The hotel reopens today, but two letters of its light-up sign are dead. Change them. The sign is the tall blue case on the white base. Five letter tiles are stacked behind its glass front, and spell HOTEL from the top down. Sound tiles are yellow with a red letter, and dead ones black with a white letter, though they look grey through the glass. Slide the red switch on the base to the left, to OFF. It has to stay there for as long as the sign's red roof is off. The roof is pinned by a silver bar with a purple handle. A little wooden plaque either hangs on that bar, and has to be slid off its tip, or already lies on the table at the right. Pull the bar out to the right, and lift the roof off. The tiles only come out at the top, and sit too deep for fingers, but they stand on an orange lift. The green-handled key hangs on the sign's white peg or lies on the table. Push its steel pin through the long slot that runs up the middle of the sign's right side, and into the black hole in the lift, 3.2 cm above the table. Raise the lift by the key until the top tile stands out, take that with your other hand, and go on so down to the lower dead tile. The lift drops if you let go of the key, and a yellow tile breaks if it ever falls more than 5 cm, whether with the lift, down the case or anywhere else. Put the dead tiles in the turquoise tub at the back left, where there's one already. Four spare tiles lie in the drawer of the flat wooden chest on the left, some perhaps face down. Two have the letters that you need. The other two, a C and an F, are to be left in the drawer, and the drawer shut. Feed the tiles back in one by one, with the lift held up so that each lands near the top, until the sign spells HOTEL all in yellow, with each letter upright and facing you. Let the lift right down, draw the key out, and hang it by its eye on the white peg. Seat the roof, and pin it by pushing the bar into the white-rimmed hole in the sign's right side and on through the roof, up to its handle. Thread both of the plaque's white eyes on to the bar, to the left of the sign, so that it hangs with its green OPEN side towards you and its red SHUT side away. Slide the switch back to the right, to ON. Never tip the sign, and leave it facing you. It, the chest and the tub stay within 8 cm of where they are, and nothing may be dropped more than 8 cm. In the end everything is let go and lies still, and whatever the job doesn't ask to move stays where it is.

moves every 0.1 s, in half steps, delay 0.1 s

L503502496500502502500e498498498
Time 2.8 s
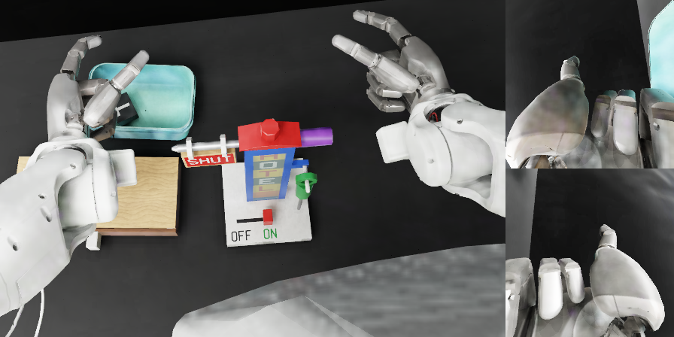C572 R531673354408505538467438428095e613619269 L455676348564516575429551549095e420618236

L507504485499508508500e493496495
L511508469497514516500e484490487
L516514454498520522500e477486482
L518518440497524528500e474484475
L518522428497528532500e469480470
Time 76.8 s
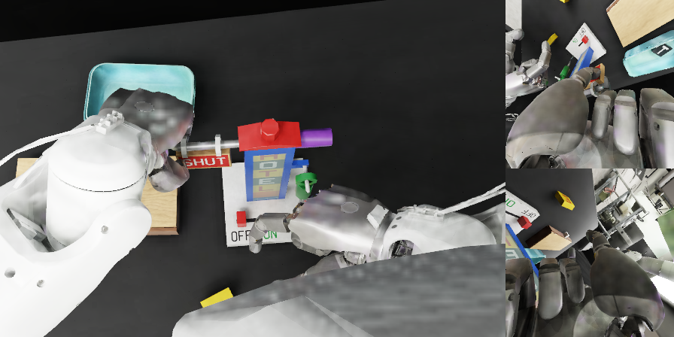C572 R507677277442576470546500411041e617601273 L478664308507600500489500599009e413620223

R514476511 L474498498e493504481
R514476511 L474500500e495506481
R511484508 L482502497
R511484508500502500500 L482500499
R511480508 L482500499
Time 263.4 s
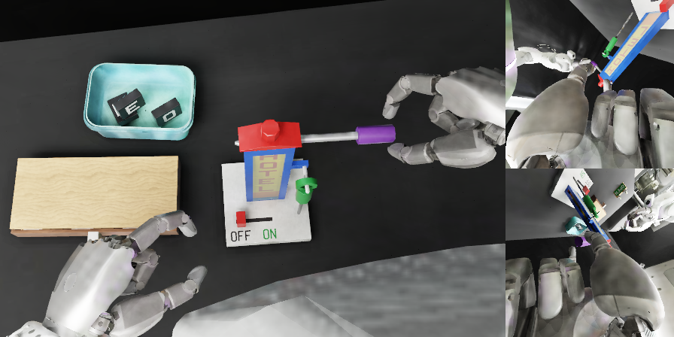C572 R544657314439579496507500400033e640594249 L483662277581546538467483593034e402606194

R506500501500500500483 L489510492496492501500
R500500500500500500483 L484516489496488501500
R500500500500500500493 L489512492498492500500
R500500500500500500484 L489510494496492499500
R500500500500500500482 L483516491496488501500
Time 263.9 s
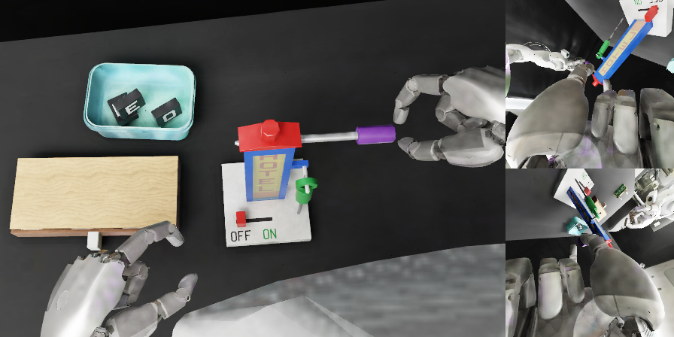C572 R545657315439579496507500400002e640594248 L480665276577547542459486590034e401605192

L482518489496486501500
L482518489494486501500
L486516489494488501500e503504484
L487512492496490501500e503506484
R490500498 L486518487494488499500
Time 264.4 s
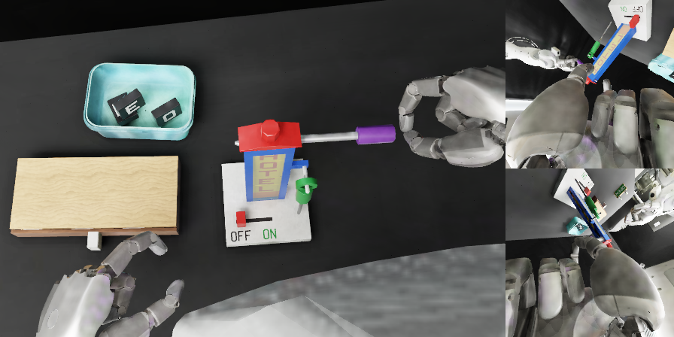C572 R545657315439579496507500400000e640594248 L475669273571550549449489585034e402605190

R480500497 L484518489496486499500
R476498498 L482520487496486501500
R478498498 L482518487494486501500
R476500496 L485514491494488501500
R480500497 L489512494496492501500
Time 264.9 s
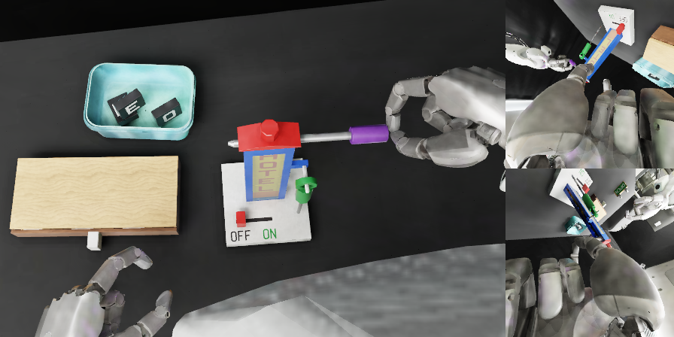C572 R539657314439579496506500400000e638595251 L470673270564553555439492579034e402606187

R480500497 L485514491498490502500e506510477
R482500497 L482518489496486501500
R480500497 L483524481492486501500
R486500498 L490516488496490499500
R489500496 L490516490496490499500
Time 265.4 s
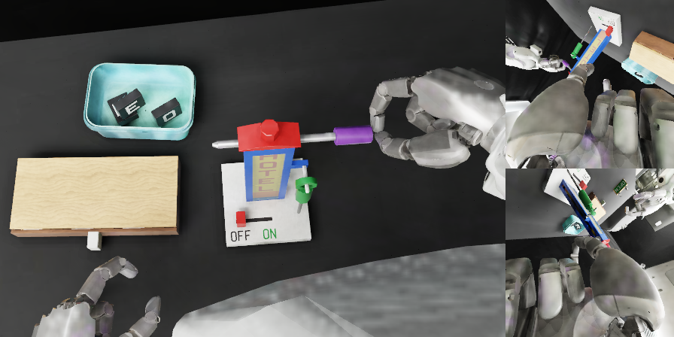C572 R535657314439579496507500400000e636596254 L467677268558555560432493573034e404608182

R488500498 L484518489494488501500
R486500498 L482518487494486501500
R486500498 L482520485494486501500
R486500498 L482522485494486499500
R486500498 L482520487494486499500
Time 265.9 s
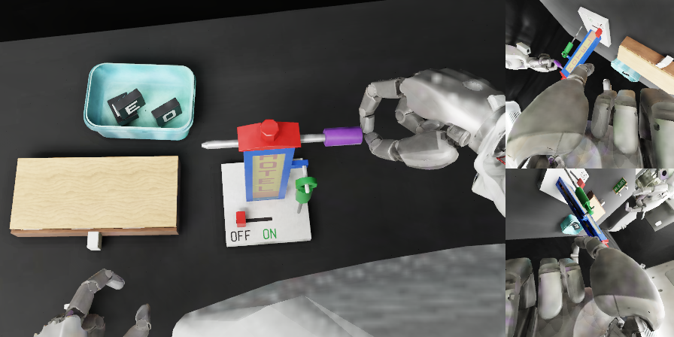C572 R532657313439579496507500400000e635596255 L462681266550558564423496564034e407611176

R486500498 L482520487494484501500
R490500498 L489512492496490501500
R494500499 L490514490496490499500
R494500499 L484516489496488501500e522514465
R492500499 L482520487494486501500e527516462
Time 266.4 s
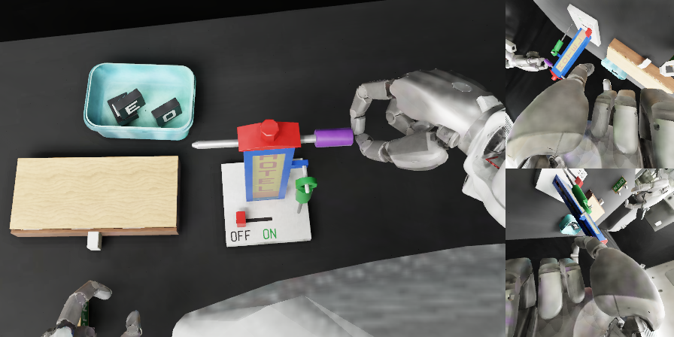C572 R530657313439579496507500400000e634597257 L458685263542561567417497555034e410614170

R492500499 L482522485494486501500
R492500499 L482520487494486501500
R496500499 L489512494496490499500
R496498499 L489512494496490499500e533516461
R492498501 L482516489496486501500e543520451
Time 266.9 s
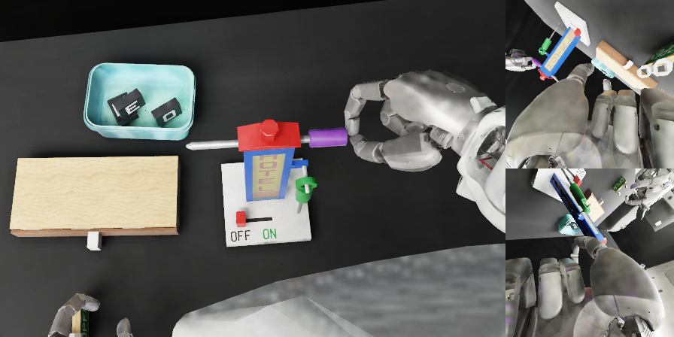C572 R528657313439579496507500400000e633597258 L454688261534564569411498546034e416617164

R490500500 L481520482494484501500
R492500501 L482518487494486501500
R492500499 L482520489494486499500e543518465
R496500499 L489512492498490500500e548518459
R496500499 L495510491498492500500
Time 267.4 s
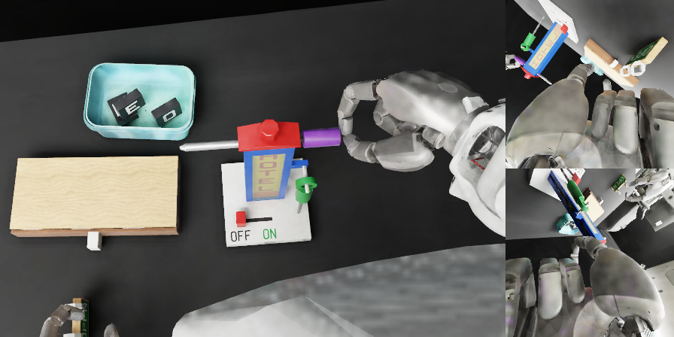C572 R526657313439579496507500400000e632598259 L449693258525567570406500535034e425622155

R494500499 L491510494496492499500
R496500499 L485514491496490501500e543514473
L484516489496490501500e557518465
L486518487494488499500
L487514492496488499500
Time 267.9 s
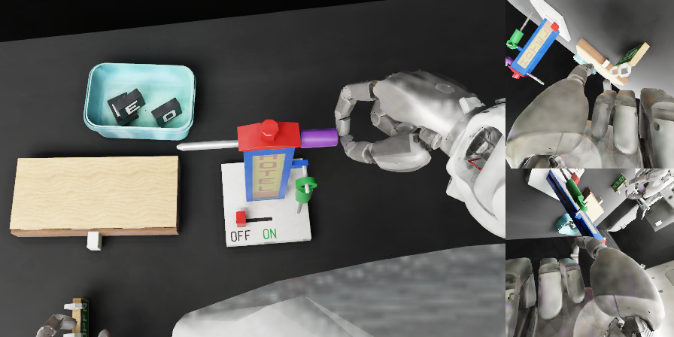C572 R525657313439579496507500400000e632598260 L446696256519570569403500526034e435625149

L489512492496490501500e548514480
Re497490506 L491508494498494502500e557514475
Re497490506 L493510493498494500500
R498496502 L493510493498492500500
L491510494496492499500e547512486
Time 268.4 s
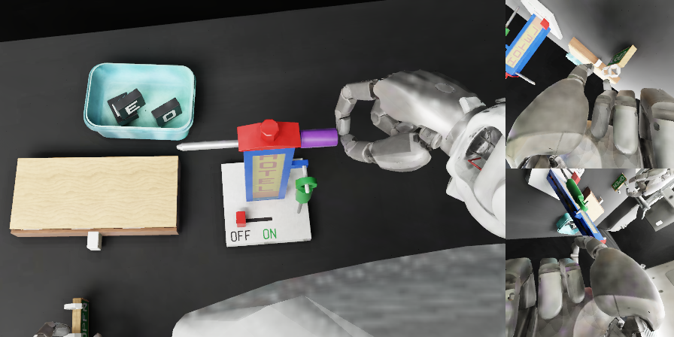C572 R525657313439579496506500400000e632597260 L443699254513571569402500519034e444628145

L493508495498494500500e558512483
L495508493498494500500
L495508495498494500500
L494506497e546510494
L494504497498496500500e556510491
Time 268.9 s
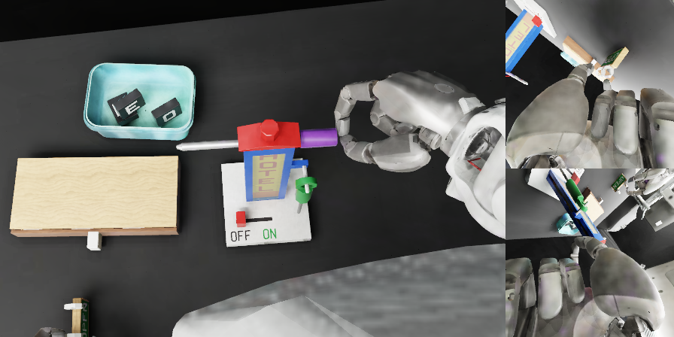C572 R525657313439579496507500400000e632597260 L441700254510572568401500515034e452630144

L495506493496494499500
L495506495
L496506497500498500500
L496506497500496500500e543508499
L496504497e551508499
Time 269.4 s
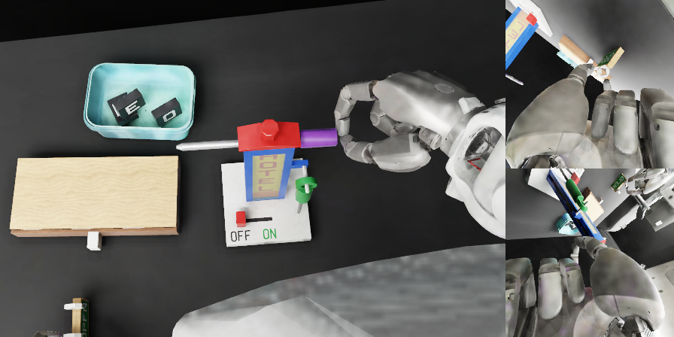C572 R525657313439579496507500400000e632597260 L440701253508573568401499512034e459631143

L497506495498496500500
L497506495498496500500
L496506497498496500500
L494504497e524504502
L494504497498496500500e526504502
